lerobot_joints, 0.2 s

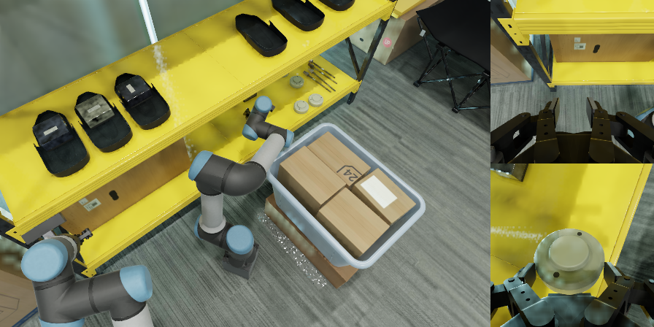R joints -273 -80 105 -132 -75 11, 167 -853 173, 24 -29 -93, -94 16 -29, 83. L joints -232 -108 66 -76 -79 -20, 370 72 618, 43 -24 -87, -49 -87 0, 35. Camera -183 142 1503, 19 -48 -86, -93 -38 0
{"right_j1.pos": -272.6, "right_j2.pos": -80.3, "right_j3.pos": 105.2, "right_j4.pos": -131.9, "right_j5.pos": -75.4, "right_j6.pos": 11.2, "right_grip.pos": 97, "left_j1.pos": -232.0, "left_j2.pos": -107.6, "left_j3.pos": 65.9, "left_j4.pos": -76.1, "left_j5.pos": -78.5, "left_j6.pos": -20.4, "left_grip.pos": 41}

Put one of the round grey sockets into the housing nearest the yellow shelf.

{"right_j1.pos": -277.2, "right_j2.pos": -92.0, "right_j3.pos": 111.6, "right_j4.pos": -125.6, "right_j5.pos": -67.6, "right_j6.pos": 5.7, "right_grip.pos": 52, "left_j1.pos": -232.0, "left_j2.pos": -107.6, "left_j3.pos": 65.9, "left_j4.pos": -76.1, "left_j5.pos": -78.5, "left_j6.pos": -20.4, "left_grip.pos": 42}
